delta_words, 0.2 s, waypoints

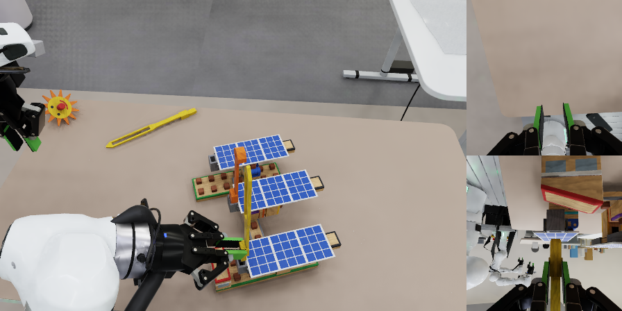R 3 580 265, 85 49 21, -24 0 97, 19. L -378 475 421, 0 100 0, 100 0 -7, 31. Camera 738, 0 77 64, 100 0 0

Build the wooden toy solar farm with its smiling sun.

R down 5 tipleft 1 close 19 L right 0 open 1
